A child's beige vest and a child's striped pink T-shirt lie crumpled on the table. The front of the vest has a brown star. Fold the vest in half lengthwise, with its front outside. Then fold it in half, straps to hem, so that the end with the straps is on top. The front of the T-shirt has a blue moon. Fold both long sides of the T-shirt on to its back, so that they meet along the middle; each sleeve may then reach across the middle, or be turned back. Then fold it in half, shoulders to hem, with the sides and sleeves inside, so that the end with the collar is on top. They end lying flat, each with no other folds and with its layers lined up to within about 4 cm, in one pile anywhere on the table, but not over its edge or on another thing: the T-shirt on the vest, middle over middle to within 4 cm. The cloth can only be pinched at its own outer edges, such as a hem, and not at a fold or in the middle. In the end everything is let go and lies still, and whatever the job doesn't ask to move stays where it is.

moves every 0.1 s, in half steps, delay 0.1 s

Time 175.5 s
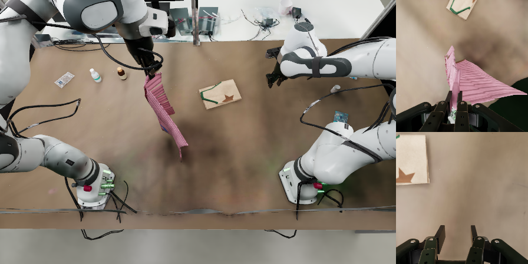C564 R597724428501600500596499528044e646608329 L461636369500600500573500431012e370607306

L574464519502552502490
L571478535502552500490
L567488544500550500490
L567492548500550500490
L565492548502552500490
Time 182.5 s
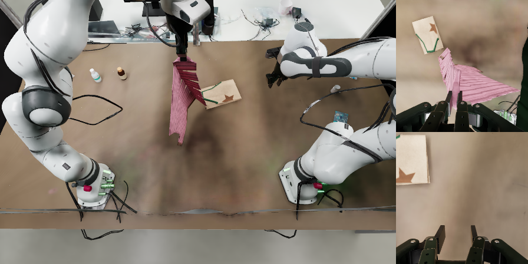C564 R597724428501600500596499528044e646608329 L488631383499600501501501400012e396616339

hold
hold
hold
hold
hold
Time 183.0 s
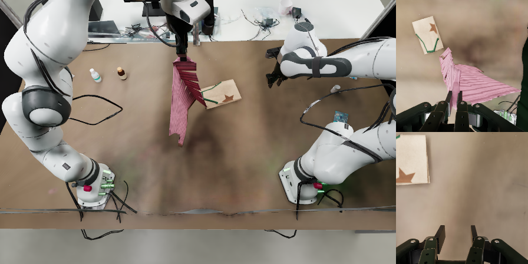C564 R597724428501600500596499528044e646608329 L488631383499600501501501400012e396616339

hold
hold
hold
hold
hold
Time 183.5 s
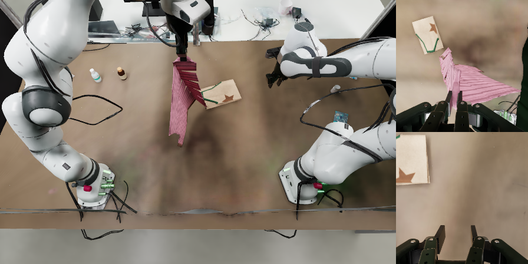C564 R597724428501600500596499528044e646608329 L488631383499600501501501400012e396616339

hold
hold
hold
hold
hold
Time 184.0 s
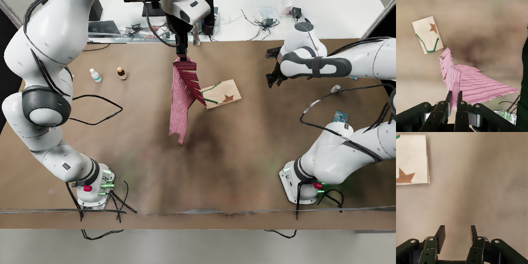C564 R597724428501600500596499528044e646608329 L488631383499600501501501400012e395616339

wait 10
L475510506
L449522511
L420534518
L397542522506502503490
L410536516507502505490
L407540510507504505490
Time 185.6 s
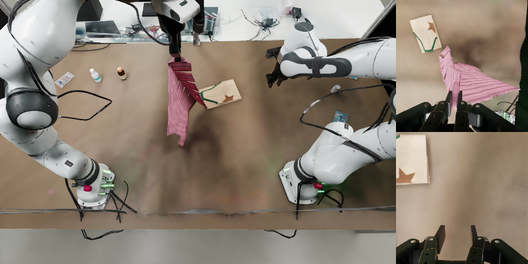C564 R597724428501600500596499528044e646608329 L481634386502600498503498400012e387611334

L410546506505506505490
L424542505505508505490
L419548508506508503490
L417550508504510503490
L428544505504510501490
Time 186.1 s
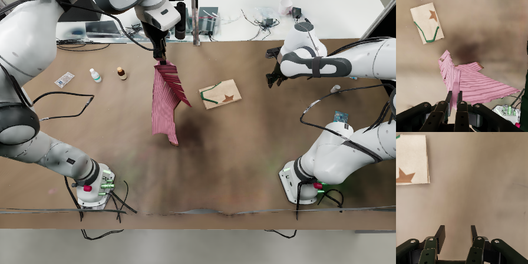C564 R597724428501600500596499528044e646608329 L466642388501600499502499400012e377607320

L422550506504512501490
L422554506504514501490
L426552503504514501490
L424558503502516500490
L424562503502518500490
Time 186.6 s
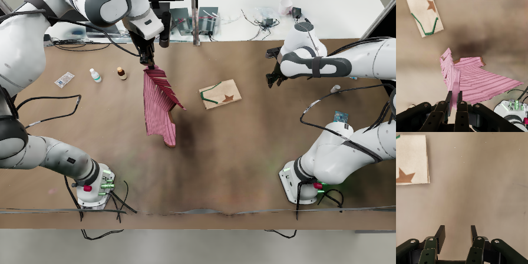C564 R597724428501600500596499528044e646608329 L454651391500600500498500400012e371606309

L430558504502518500490
L430562504504520501490
L430564504504520501490
L435560501504520501490
L433564500502520500490
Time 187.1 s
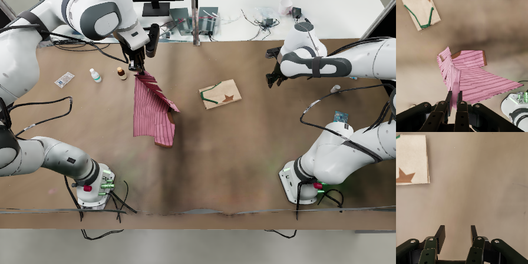C564 R597724428501600500596499528044e646608329 L443661394500600500491500400012e367607302

L435566501502522500490
L433570502502524500490
L449554499502520500490
L449554499502520500490
L449556501504522501490
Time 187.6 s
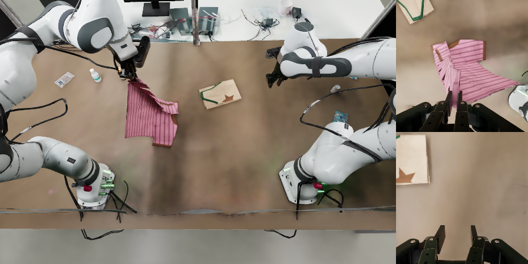C564 R597724428501600500596499528044e646608329 L431673396500600499483499401012e363608297

L442564504504524501490
L453550500504520501490
L451552501504522501490
L449556503504524503490
L440564506506528503490
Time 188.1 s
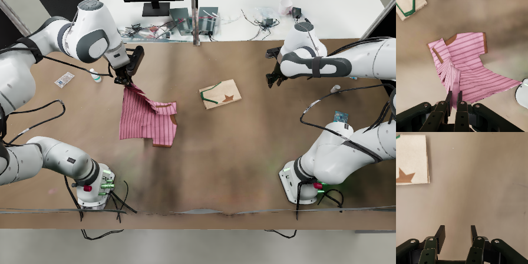C564 R597724428501600500596499528044e646608329 L422686397502600499474499403012e361609294

L451548503506522503490
L448552505505524505490
L444554506505528505490
L437562509507532507490
L448550507505528507490
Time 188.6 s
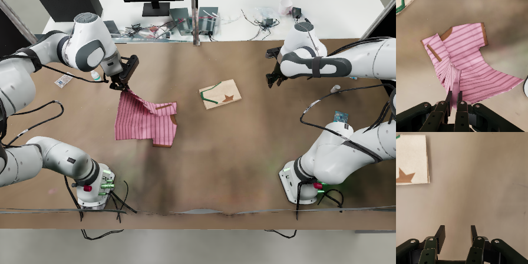C564 R597724428501600500596499528044e646608329 L414697399503600498465500406012e359609293

L448554507505528507490
L448556509505532507490
L441564512505536507490
L454550508505530507490
L454554510505532507490
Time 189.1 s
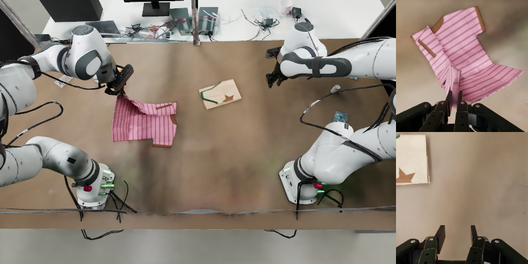C564 R597724428501600500596499528044e646608329 L406708401503600499454500411012e358609294

L453560514505534507490
L446570517503538507490
L457558515501532506490
L456564517501534508490
L454568520501538508490
